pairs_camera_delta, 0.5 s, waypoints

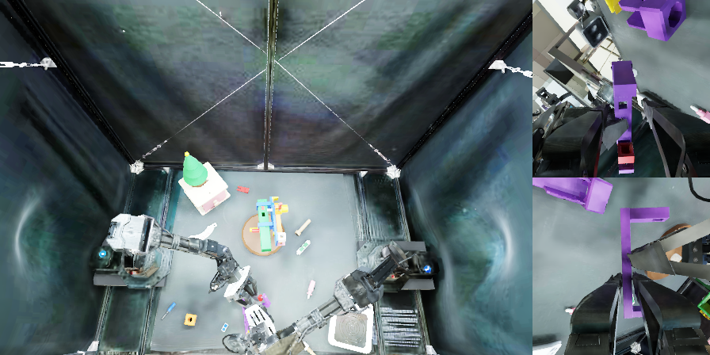R -19 445 1037, -11 -12 99, -46 -87 -16, 8. L -40 439 1053, 48 86 18, 29 -35 89, 32. Camera 1256, 2 -44 -90

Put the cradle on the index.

R: position x=+0 y=+0 z=+0 rotation rx=+0.0 ry=+0.1 rz=+0.0 grip=-8 | L: position x=+0 y=+2 z=-1 rotation rx=+0.0 ry=+0.7 rz=+0.2 grip=-6
